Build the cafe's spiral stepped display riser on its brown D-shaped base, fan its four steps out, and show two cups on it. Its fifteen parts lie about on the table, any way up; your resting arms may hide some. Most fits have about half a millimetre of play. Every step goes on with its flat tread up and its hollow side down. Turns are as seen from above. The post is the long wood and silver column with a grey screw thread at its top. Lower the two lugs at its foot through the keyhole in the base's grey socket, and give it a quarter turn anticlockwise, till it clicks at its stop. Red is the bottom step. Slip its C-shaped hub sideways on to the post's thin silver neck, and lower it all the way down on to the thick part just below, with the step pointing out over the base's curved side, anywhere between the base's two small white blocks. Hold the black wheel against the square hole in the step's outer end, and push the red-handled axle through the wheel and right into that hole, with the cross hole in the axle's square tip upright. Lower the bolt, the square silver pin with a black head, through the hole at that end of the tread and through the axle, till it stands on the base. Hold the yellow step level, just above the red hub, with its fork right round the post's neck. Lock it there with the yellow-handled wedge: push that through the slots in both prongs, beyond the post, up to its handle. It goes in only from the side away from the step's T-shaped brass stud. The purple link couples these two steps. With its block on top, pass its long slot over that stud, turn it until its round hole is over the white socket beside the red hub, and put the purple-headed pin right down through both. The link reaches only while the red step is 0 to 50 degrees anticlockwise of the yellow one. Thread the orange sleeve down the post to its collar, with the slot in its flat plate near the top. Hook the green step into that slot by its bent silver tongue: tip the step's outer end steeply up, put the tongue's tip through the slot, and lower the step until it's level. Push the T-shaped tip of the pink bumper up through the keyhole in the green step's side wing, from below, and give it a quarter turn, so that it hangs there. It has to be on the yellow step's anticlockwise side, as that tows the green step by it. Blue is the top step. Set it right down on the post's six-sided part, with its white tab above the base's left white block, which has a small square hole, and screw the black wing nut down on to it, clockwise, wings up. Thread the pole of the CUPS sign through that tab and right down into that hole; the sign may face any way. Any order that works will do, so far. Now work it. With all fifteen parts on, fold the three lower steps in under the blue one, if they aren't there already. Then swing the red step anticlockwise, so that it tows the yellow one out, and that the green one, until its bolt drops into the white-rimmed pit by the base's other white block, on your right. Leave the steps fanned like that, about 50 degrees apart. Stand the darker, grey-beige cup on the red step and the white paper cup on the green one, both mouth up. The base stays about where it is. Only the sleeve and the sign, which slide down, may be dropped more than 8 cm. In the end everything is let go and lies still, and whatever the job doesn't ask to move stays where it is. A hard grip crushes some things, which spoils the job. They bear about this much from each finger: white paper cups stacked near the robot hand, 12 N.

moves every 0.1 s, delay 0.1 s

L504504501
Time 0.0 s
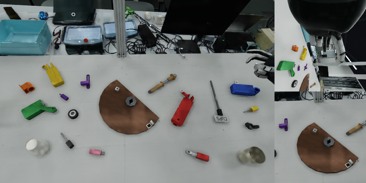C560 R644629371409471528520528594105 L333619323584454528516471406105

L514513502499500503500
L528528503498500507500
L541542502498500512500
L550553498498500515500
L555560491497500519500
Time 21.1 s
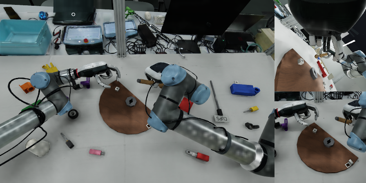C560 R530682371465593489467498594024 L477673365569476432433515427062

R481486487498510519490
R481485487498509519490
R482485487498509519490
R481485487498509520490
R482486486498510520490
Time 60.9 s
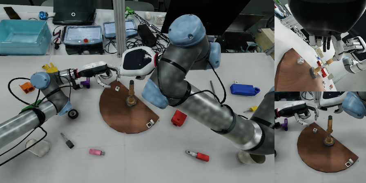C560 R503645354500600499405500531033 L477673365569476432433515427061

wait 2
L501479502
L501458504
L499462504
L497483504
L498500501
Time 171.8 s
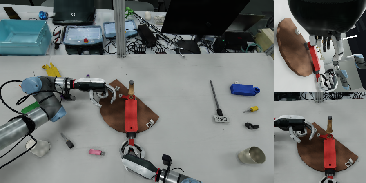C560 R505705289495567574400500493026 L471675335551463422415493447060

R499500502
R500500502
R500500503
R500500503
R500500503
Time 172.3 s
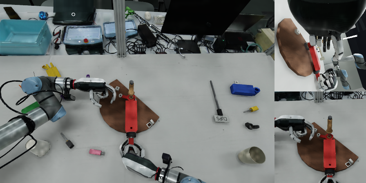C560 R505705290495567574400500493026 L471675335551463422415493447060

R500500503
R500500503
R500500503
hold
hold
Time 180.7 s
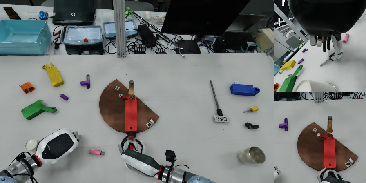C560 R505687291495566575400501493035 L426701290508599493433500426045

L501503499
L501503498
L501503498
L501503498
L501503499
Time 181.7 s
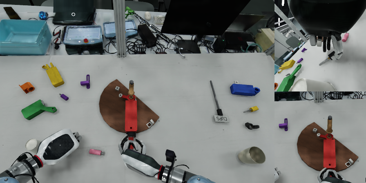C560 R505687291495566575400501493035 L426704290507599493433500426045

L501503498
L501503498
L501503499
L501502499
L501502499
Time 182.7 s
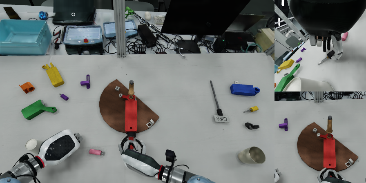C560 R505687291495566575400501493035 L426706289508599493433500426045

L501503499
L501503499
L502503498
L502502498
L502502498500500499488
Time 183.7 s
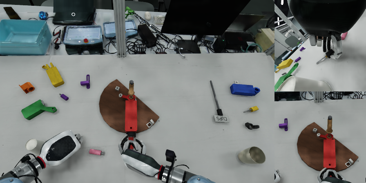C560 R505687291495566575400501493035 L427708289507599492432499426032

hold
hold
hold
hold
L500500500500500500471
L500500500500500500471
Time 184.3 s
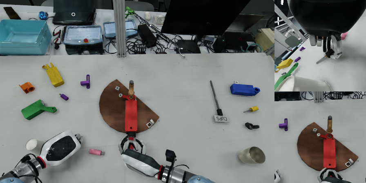C560 R505687291495566575400501493035 L427709289508599492433499426026

L500500500500500500484
L500500500500500500484
L500500500500500500484
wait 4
R506482513494504503500
R513464526488508506500
R518448537484512509500
R518448536484512509500
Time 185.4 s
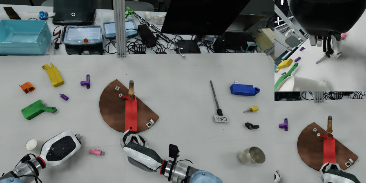C560 R508680296497573569400496499035 L427709289508599492433499426021

R517448536484512509500
R518448537484512508500
R517448537484512508500
R518448537484512508500
R517448536484512509500
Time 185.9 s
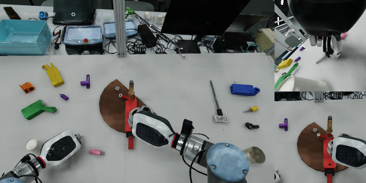C560 R516657312498587549403486521036 L427709289508599492433499426021

R518448537484512509500
R517447536484512509500
R518447537484512509500
R517447536484512509500
R518448537484512508500
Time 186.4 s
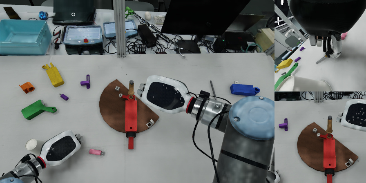C560 R525635328492596526411482543036 L427709289508599492433499426021

R518449536484511508500
R518448537484511508500
R512466524490507506500
R505484511495504503500
hold
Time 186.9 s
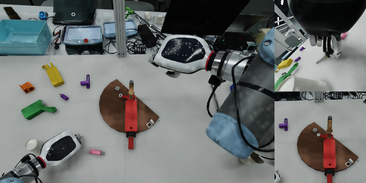C560 R532615342484599506421483559036 L427709289508599492433499426021

hold
hold
R500501501
R503507501498502502500
R507516502495505504500
R514527501492508506500
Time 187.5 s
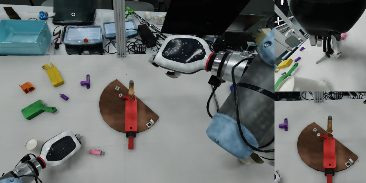C560 R532616342482598505422483561036 L427709289508599492433499426021

R519534501489510508500
R525541500487512511500
R529544500485514513500
R534548498485516514500
R538548496484517516500
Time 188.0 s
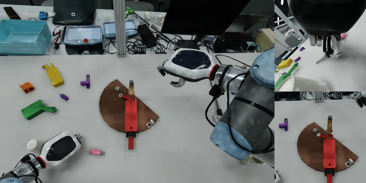C560 R542633342467594491437485576036 L427709289508599492433499426021

R543548494483518517500
R548545492483519519500
R552541490483520519500
R556537488483520520500
R558530487484520521500
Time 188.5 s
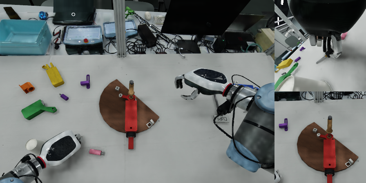C560 R562653339438577483465493594036 L427709289508599492433499426021

R560524487485520521500
R561517486487520521500
R561510486488518521500
R561505485489517520500
R559500486490516519500
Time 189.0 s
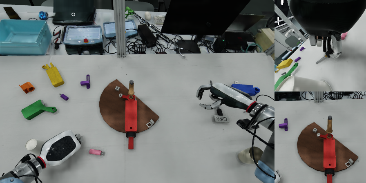C560 R589661333413548491495508600036 L427709289508599492433499426021

R555496486491515517500
R550493488493513515500
R544491489494511513500
R536491491496509511500
R528493493497507508500
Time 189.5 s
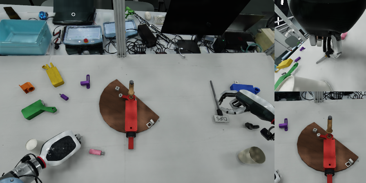C560 R611658327403525506512521597036 L427709289508599492433499426021

R517495496498504504500
R508498499
R502499500
hold
hold
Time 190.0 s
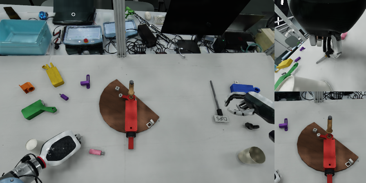C560 R617657326403520510515524596036 L427709289508599492433499426021

hold
L500486500
L501471500
L507457502499497495490
L513455504498495491490
L522456506496492486490
L526459507495491484490
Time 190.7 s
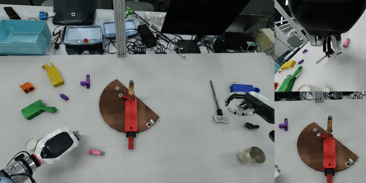C560 R617657326403520510515524596036 L430695289515599491436503424021

L529463508495489482490
L529463508495489482490
L518476506497493488490
L508488503498497495490
hold
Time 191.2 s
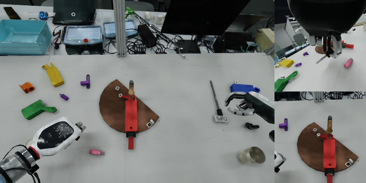C560 R617657326403520510515524596036 L440680292538592488448511415021

hold
hold
hold
L504500500500500498490
L513501502499497494490
L527501505497494487490
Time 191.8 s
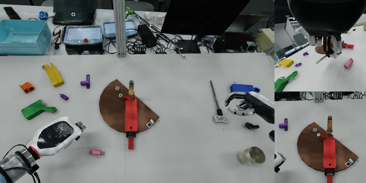C560 R617657326403520510515524596036 L441680293539591488449511415021

L542501508494490481490
L555499510492489475490
L564495514491487471490
L568490516490486467490
L571485518490486465490
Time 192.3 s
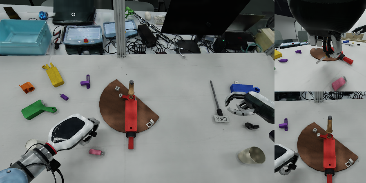C560 R617657326403520510515524596036 L462679297570571488468516407021

L570481519489486464490
L567477519489488465490
L560475518490489466490
L552474517491491470490
L541476515493492474490
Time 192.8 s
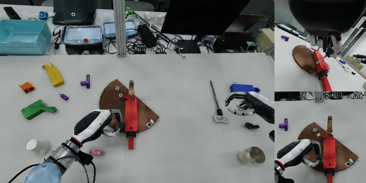C560 R617657326403520510515524596036 L492670305597523497495510401021

L532481510494495480490
L518488507497497487490
L509495502498499495490
L502498500
L501500500
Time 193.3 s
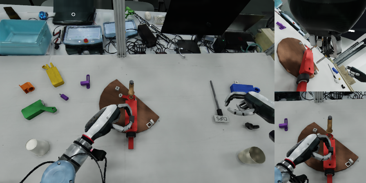C560 R617657326403520510515524596036 L502664309600499503503503400021

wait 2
L500503500
L500506500
L500508500
L500508500
L500507499
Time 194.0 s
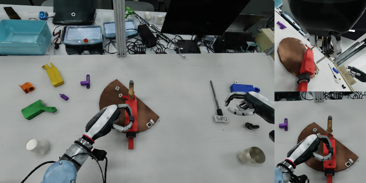C560 R617657326403520510515524596036 L502665309600500503503503400021

L500506499
L500505499
L501506499
L501506499
L500505499
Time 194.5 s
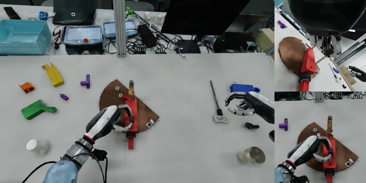C560 R617657326403520510515524596036 L502667309600500503503503400021

L500504499
L500504499
L500505499
L500504499
L500504499
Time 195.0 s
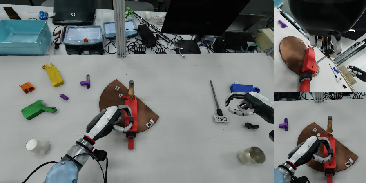C560 R617657326403520510515524596036 L502669309600499503503503400021

L501504499
L501505499
L500504498
L500504498
L500504499
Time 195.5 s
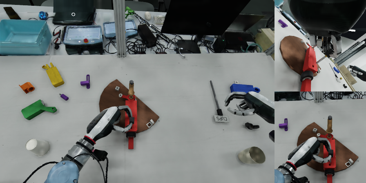C560 R617657326403520510515524596036 L502670309600500503503503400021

L501503499
L501503499
hold
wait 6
L500501500500499499490
L499501499
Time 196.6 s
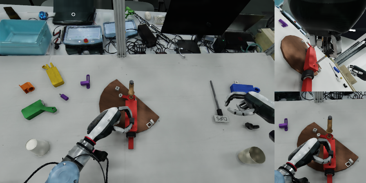C560 R617657326403520510515524596036 L502671309600500503503503400021

L499502499
L499502498501499500490
L499502499
L498503499
L498503499
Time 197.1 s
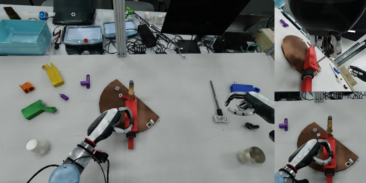C560 R617657326403520510515524596036 L502672309600499505505504400021

L499503499500499500490
L499504499
L498504499
L499502499501499500490
L499502499
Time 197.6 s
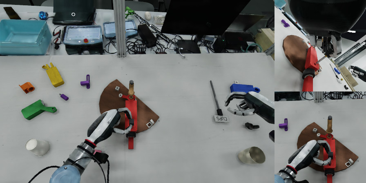C560 R617657326403520510515524596036 L502673308600498506506504400021

L499502500
L499503500
L499503500
L499503500
L500503500
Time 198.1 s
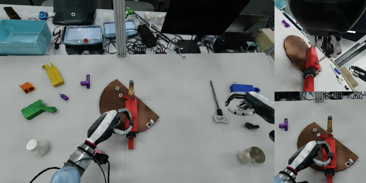C560 R617657326403520510515524596036 L502674308600499506506505400021

L500504500
L500504500
hold
L499502500
L499503500
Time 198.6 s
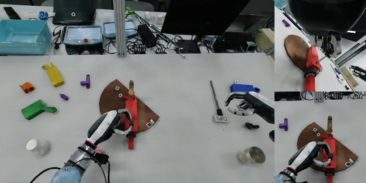C560 R617657326403520510515524596036 L502675308600498506506505400021

L499503500
L499504500
L500500500
hold
L499499499
